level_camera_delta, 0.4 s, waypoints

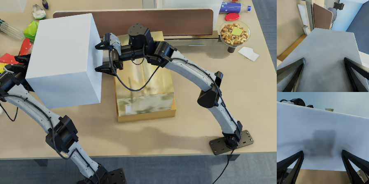R -150 858 677, -97 22 -4, -6 -8 100, 97. L -378 889 661, 44 30 85, -13 -91 39, 98. Camera 1276, 0 85 52, 100 0 0

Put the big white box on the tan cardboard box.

R580494506498488504501 L645435520505527491500
